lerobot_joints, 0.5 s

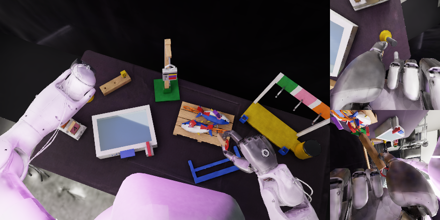R joints 12 -59 71 120 -113 -1 11, 399 -108 240, 26 70 -66, -86 -14 -49, 16, tips -47 -81 193, -46 -107 194, -27 -77 97, -7 -80 91, 11 -88 81. L joints 66 -62 22 81 -124 44 -17, 500 471 126, -16 47 -87, 94 33 0, 35, tips -50 73 194, -49 116 194, -27 77 97, -6 80 92, 12 87 83. Camera 179 28 1032, 32 10 -94, 28 -96 0
{"right_j1.pos": 12.3, "right_j2.pos": -59.1, "right_j3.pos": 71.2, "right_j4.pos": 119.6, "right_j5.pos": -113.4, "right_j6.pos": -1.3, "right_j7.pos": 11.3, "right_grip.pos": 18, "right_thumb_x.pos": -47.4, "right_thumb_y.pos": -81.2, "right_thumb_z.pos": 193.1, "right_index_x.pos": -45.7, "right_index_y.pos": -107.3, "right_index_z.pos": 194.4, "right_middle_x.pos": -27.1, "right_middle_y.pos": -77.3, "right_middle_z.pos": 96.5, "right_ring_x.pos": -6.6, "right_ring_y.pos": -80.0, "right_ring_z.pos": 91.1, "right_little_x.pos": 11.0, "right_little_y.pos": -88.0, "right_little_z.pos": 80.9, "left_j1.pos": 65.9, "left_j2.pos": -62.0, "left_j3.pos": 21.8, "left_j4.pos": 80.6, "left_j5.pos": -124.1, "left_j6.pos": 43.6, "left_j7.pos": -17.1, "left_grip.pos": 36, "left_thumb_x.pos": -50.5, "left_thumb_y.pos": 72.6, "left_thumb_z.pos": 194.4, "left_index_x.pos": -48.6, "left_index_y.pos": 115.6, "left_index_z.pos": 194.4, "left_middle_x.pos": -27.2, "left_middle_y.pos": 77.1, "left_middle_z.pos": 97.1, "left_ring_x.pos": -6.4, "left_ring_y.pos": 80.2, "left_ring_z.pos": 92.2, "left_little_x.pos": 12.0, "left_little_y.pos": 87.3, "left_little_z.pos": 83.1}

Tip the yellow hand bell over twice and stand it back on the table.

{"right_j1.pos": 14.3, "right_j2.pos": -59.1, "right_j3.pos": 71.6, "right_j4.pos": 123.0, "right_j5.pos": -112.7, "right_j6.pos": 1.2, "right_j7.pos": 8.2, "right_grip.pos": 0, "right_thumb_x.pos": -47.6, "right_thumb_y.pos": -80.4, "right_thumb_z.pos": 193.5, "right_index_x.pos": -45.4, "right_index_y.pos": -106.7, "right_index_z.pos": 194.1, "right_middle_x.pos": -27.1, "right_middle_y.pos": -77.3, "right_middle_z.pos": 96.5, "right_ring_x.pos": -6.6, "right_ring_y.pos": -80.0, "right_ring_z.pos": 91.1, "right_little_x.pos": 11.0, "right_little_y.pos": -88.0, "right_little_z.pos": 80.9, "left_j1.pos": 65.9, "left_j2.pos": -62.0, "left_j3.pos": 21.8, "left_j4.pos": 80.6, "left_j5.pos": -124.1, "left_j6.pos": 43.6, "left_j7.pos": -17.1, "left_grip.pos": 38, "left_thumb_x.pos": -50.4, "left_thumb_y.pos": 72.9, "left_thumb_z.pos": 194.4, "left_index_x.pos": -48.5, "left_index_y.pos": 115.4, "left_index_z.pos": 194.3, "left_middle_x.pos": -27.3, "left_middle_y.pos": 77.1, "left_middle_z.pos": 97.1, "left_ring_x.pos": -6.4, "left_ring_y.pos": 80.2, "left_ring_z.pos": 92.2, "left_little_x.pos": 12.0, "left_little_y.pos": 87.3, "left_little_z.pos": 83.1}
